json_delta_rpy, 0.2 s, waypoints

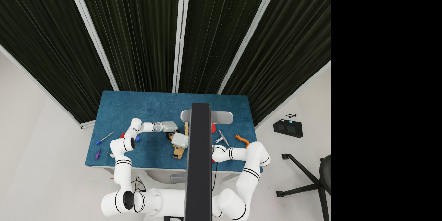R 355 -19 109, -4 4 -100, 32 95 2, 41, tips -10 71 133, -8 133 140, -15 90 84, -33 89 79, -52 94 76. L 415 8 84, -50 -25 -83, 54 -84 -7, 36, tips -7 64 136, -5 122 143, 5 84 86, 23 85 82, 42 91 79. Camera -11 51 1268, 48 1 -88, 4 -100 1

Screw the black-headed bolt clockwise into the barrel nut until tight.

{"right": {"position": {"x": 8.3, "y": -7.7, "z": -2.0}, "rotation": {"roll": -2.5, "pitch": -2.6, "yaw": 11.1}, "grip": 0.47, "thumb": {"thumb_x": 0.0, "thumb_y": 0.8, "thumb_z": -0.2}, "index": {"index_x": 0.0, "index_y": -0.8, "index_z": -0.2}}, "left": {"position": {"x": 0.2, "y": 0.9, "z": 0.4}, "rotation": {"roll": 0.0, "pitch": -0.3, "yaw": -0.3}, "grip": 0.00, "thumb": {"thumb_x": 0.0, "thumb_y": -0.1, "thumb_z": 0.0}, "index": {"index_x": 0.0, "index_y": -0.2, "index_z": -0.1}, "middle": {"middle_x": 0.0, "middle_y": 0.0, "middle_z": 0.1}, "ring": {"ring_x": 0.0, "ring_y": 0.0, "ring_z": 0.1}}}
